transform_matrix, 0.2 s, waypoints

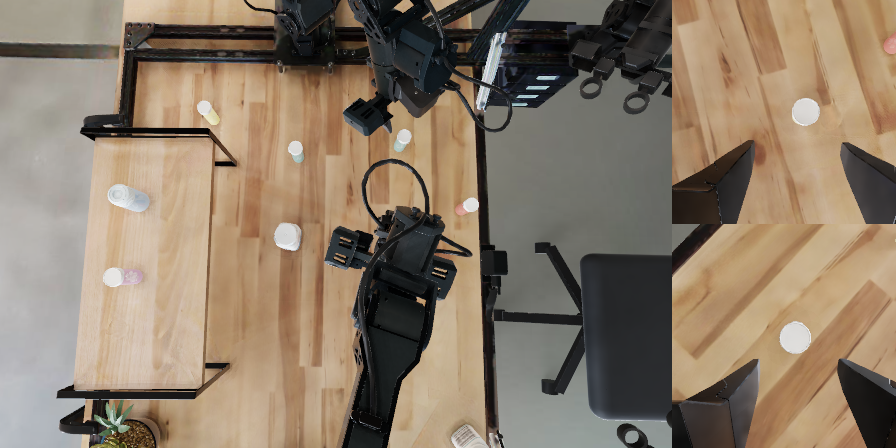R -178 -257 100, -27 31 -91, 74 67 1, 50. L -153 -20 123, -11 -39 -91, -95 30 -1, 55. Camera -65 21 730, 0 -13 -99, -100 -1 0
right matrix: -0.613 0.743 -0.269 -0.178 0.677 0.669 0.306 -0.257 0.408 0.005 -0.913 0.100; gripper: 0.050
left matrix: -0.277 -0.954 -0.112 -0.153 -0.870 0.298 -0.392 -0.020 0.408 -0.011 -0.913 0.123; gripper: 0.055

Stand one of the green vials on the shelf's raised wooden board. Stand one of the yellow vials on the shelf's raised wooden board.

right matrix: -0.613 0.743 -0.269 -0.178 0.677 0.669 0.307 -0.257 0.408 0.006 -0.913 0.100; gripper: 0.051
left matrix: -0.304 -0.944 -0.126 -0.168 -0.870 0.329 -0.368 -0.028 0.389 -0.002 -0.921 0.102; gripper: 0.054
